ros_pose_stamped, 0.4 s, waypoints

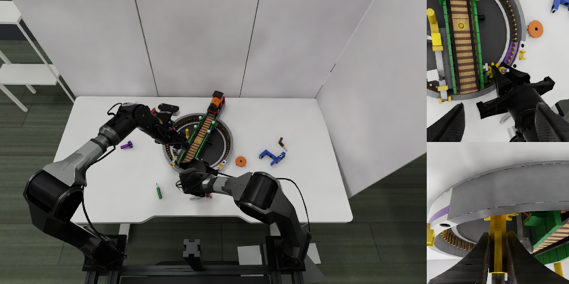R 307 -10 57, 62 -15 -77, 23 97 0, 14. L 305 64 220, 11 -44 -89, -44 -82 36, 60. Camera -106 -36 939, 51 -2 -86, 1 -100 3
right_pose: {position: {x: 0.3069, y: -0.0098, z: 0.0574}, orientation: {x: 0.110, y: 0.934, z: -0.039, w: 0.338}}
right_gripper: {position: 0.0137}
left_pose: {position: {x: 0.3051, y: 0.0644, z: 0.2199}, orientation: {x: 0.950, y: -0.207, z: 0.102, w: 0.212}}
left_gripper: {position: 0.0596}

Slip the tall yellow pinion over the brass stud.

right_pose: {position: {x: 0.3073, y: -0.0094, z: 0.0587}, orientation: {x: 0.153, y: 0.928, z: -0.055, w: 0.336}}
right_gripper: {position: 0.0000}
left_gripper: {position: 0.0600}
